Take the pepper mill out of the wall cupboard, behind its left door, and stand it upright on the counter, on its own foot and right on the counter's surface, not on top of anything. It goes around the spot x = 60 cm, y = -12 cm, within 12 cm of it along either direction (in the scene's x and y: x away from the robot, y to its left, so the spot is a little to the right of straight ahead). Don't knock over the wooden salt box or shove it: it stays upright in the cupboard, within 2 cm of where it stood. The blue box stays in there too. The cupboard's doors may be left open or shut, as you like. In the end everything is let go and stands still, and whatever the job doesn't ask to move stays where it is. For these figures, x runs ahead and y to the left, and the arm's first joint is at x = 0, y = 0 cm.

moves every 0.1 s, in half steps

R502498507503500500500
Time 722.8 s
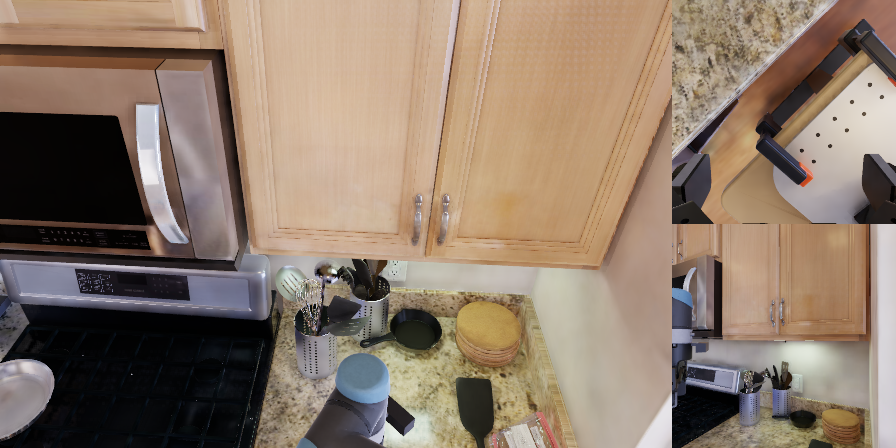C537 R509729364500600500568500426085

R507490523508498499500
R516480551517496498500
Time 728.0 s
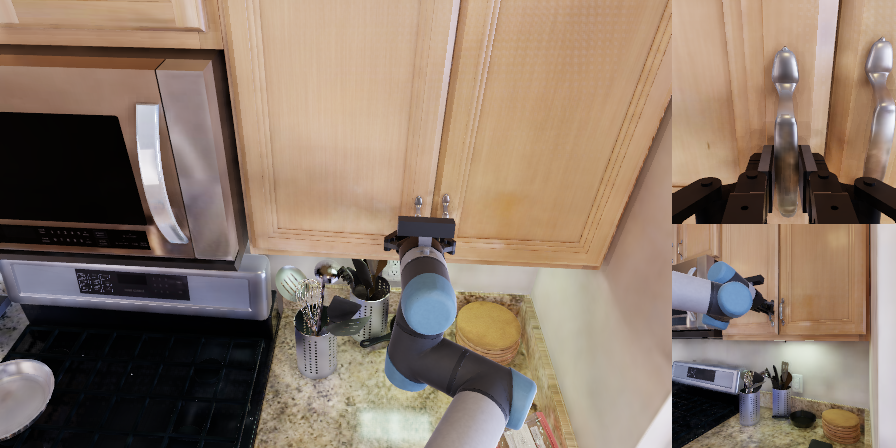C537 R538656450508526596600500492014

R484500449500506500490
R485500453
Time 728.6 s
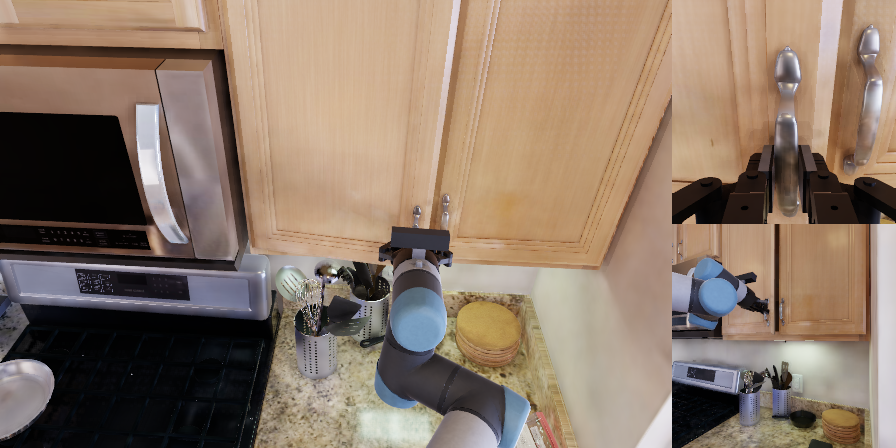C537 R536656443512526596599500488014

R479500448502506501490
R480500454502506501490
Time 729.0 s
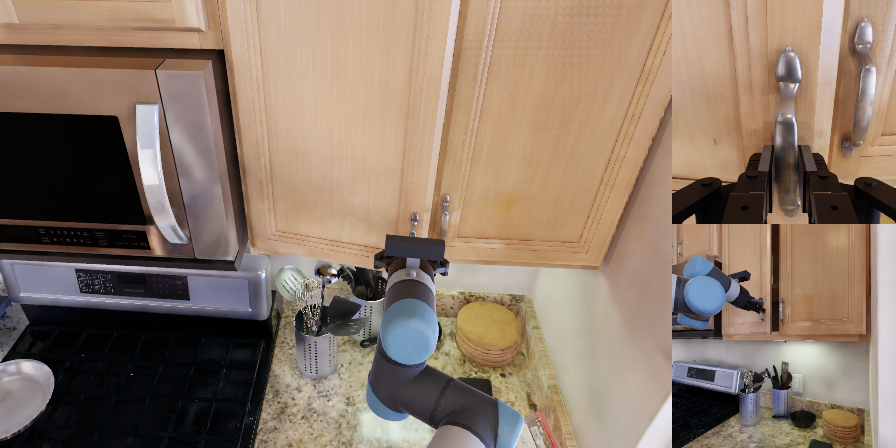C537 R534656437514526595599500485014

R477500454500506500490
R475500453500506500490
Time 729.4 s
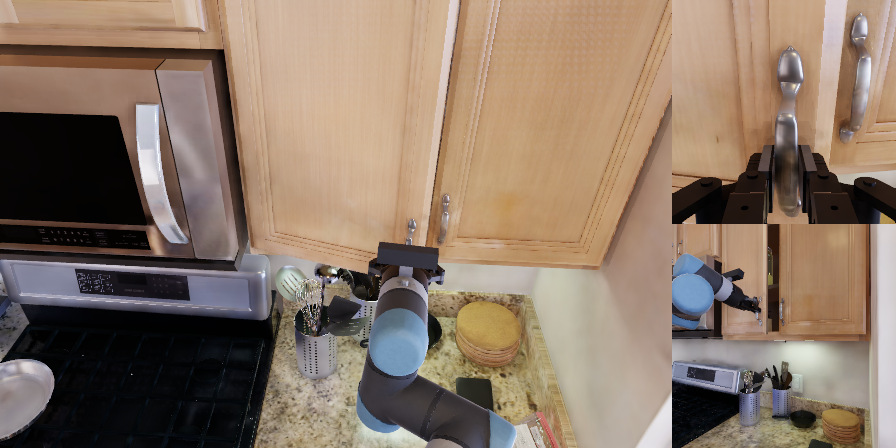C537 R532656433517526595598500483014

R476500456500506500490
R473500456500506500490
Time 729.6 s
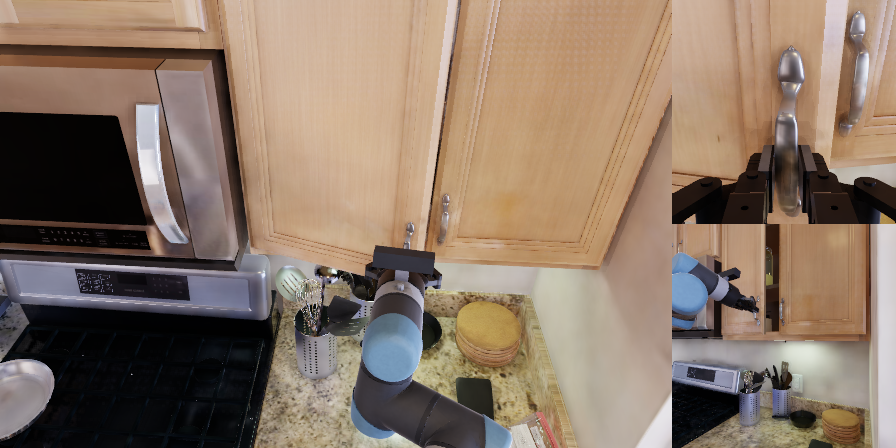C537 R531656430519526595598500481014

R473500456500506500490
R471500455500506500490
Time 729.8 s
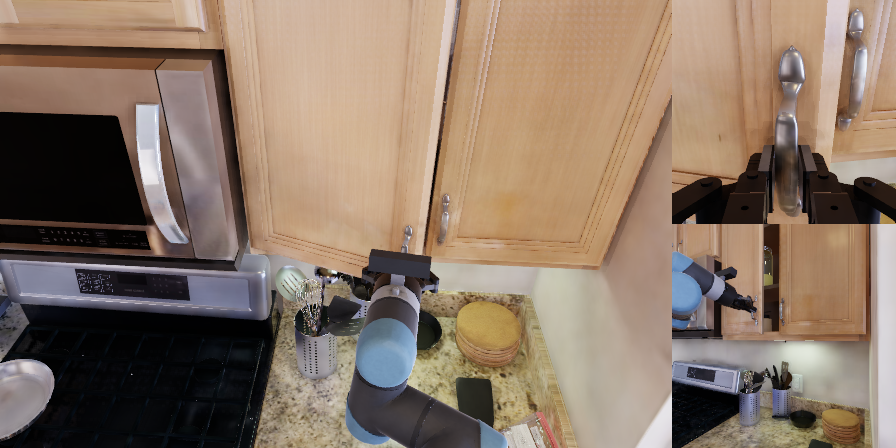C537 R529656428520526594598500479014

R470500454500506500490
R472500458502506501490
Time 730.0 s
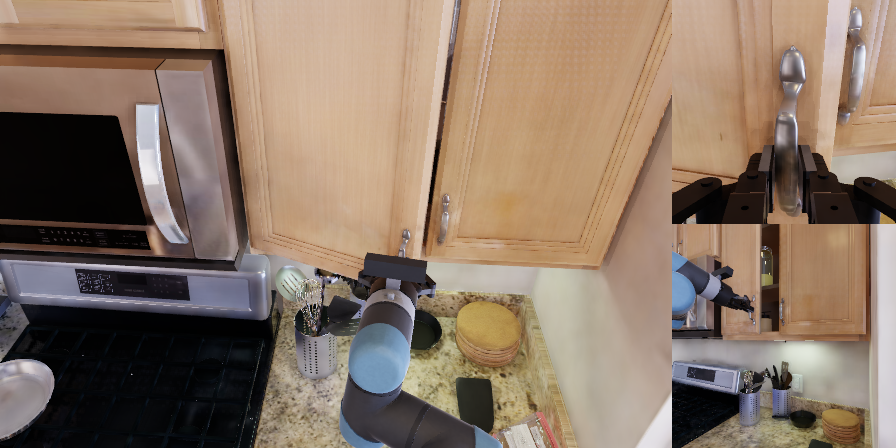C537 R528656426521526594598500478014

R471500460502506501490
R469500458502506501490
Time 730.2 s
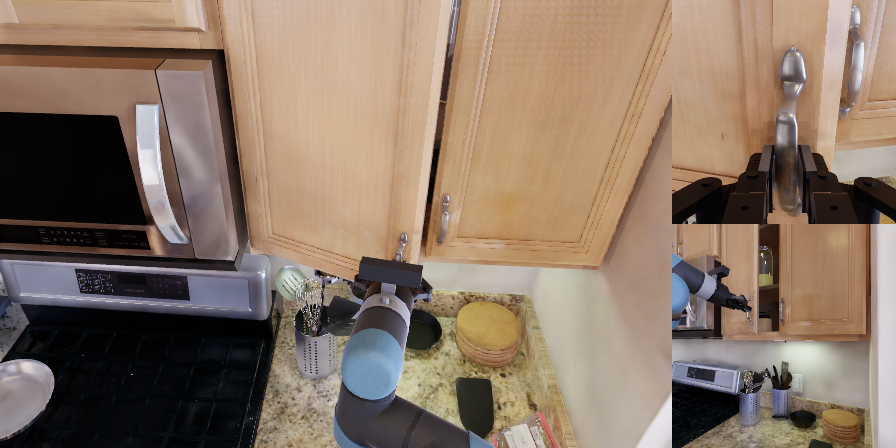C537 R527656423523526594597500477014

R469500458500506500490
R467500457500506500490
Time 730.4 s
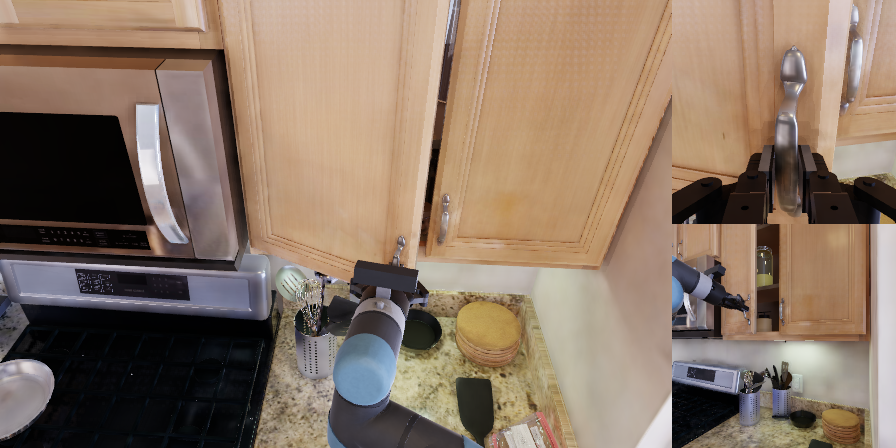C537 R525656421524526594597500475014

R466500456500506500490
R468500460
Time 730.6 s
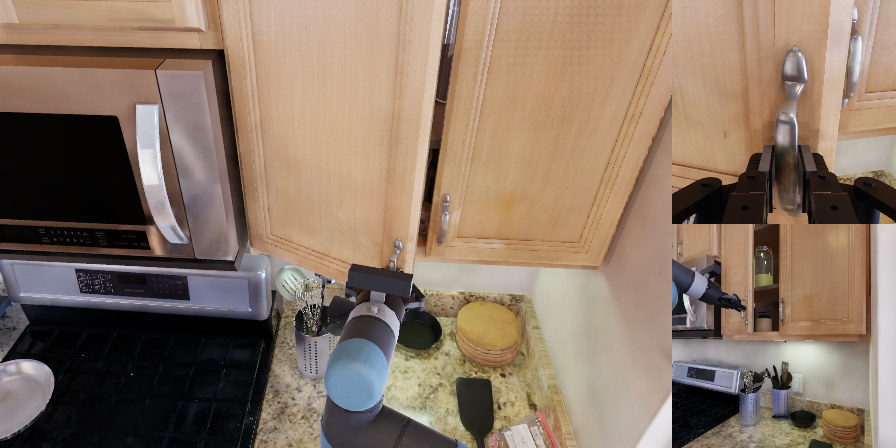C537 R523656418525526593597500474013

R467500461500506500490
R467500461500506500490
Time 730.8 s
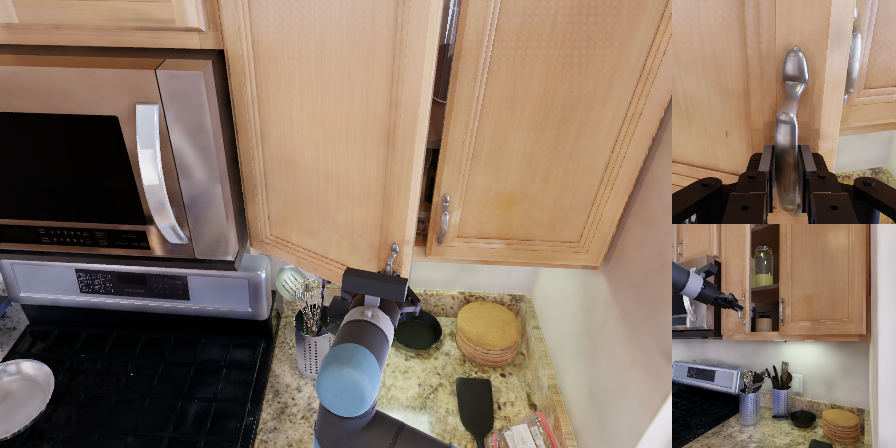C537 R522656416526526593596500473013

R464500462500506500490
R462500461500506500490
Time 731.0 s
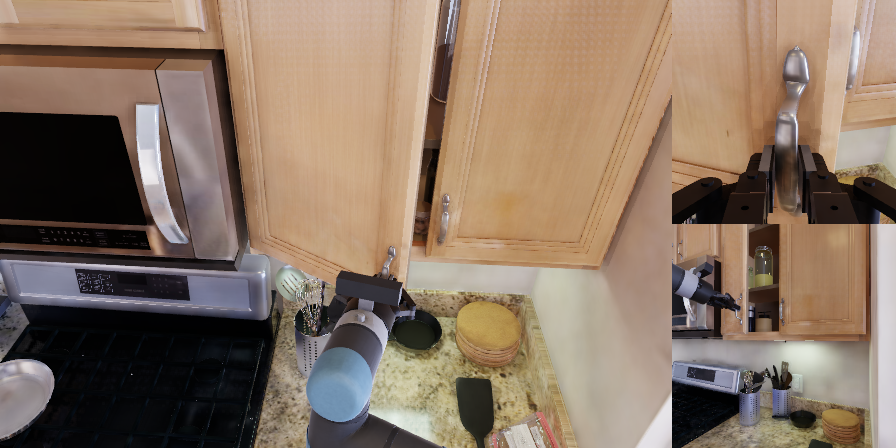C537 R520656415528526592596500471013

R462500461502506501490
R465500463
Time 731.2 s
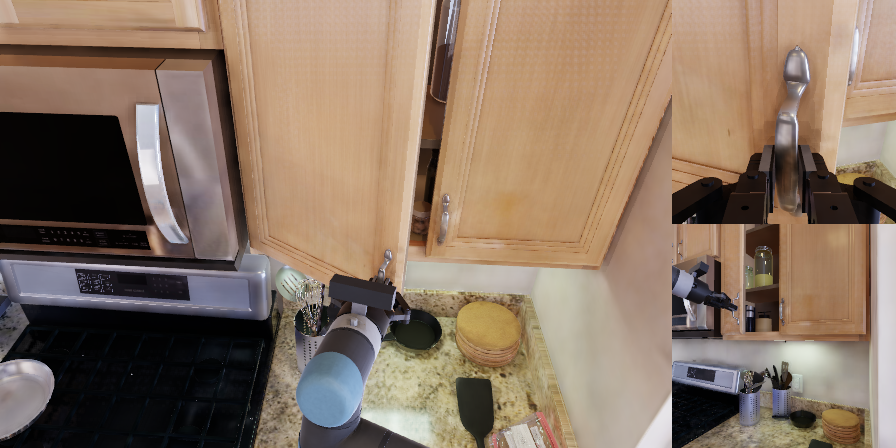C537 R518656412529526592595500470013

R464500465502506501490
R461500465
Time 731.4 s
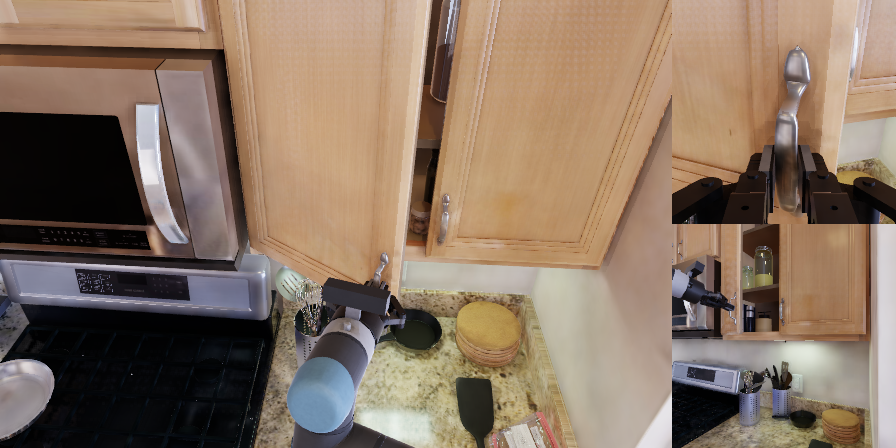C537 R516656410530526592595500468013

R460500464500506500490
R460500464500506500490
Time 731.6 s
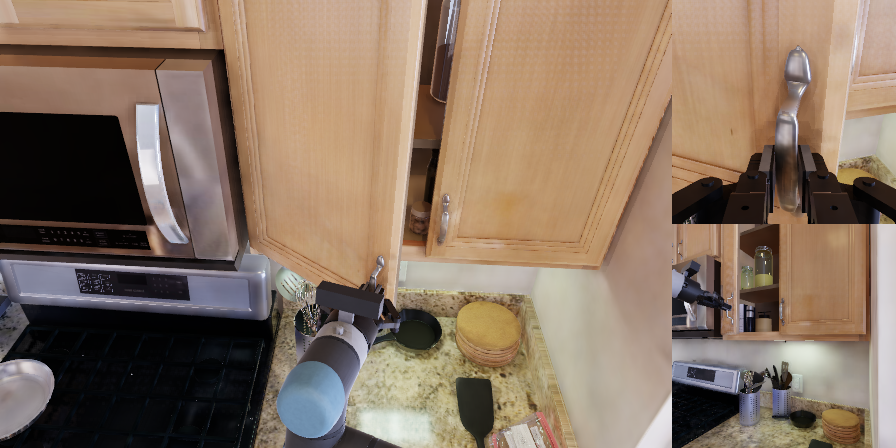C537 R514656408532526591594500467013

R458500463500506500490
R462500468
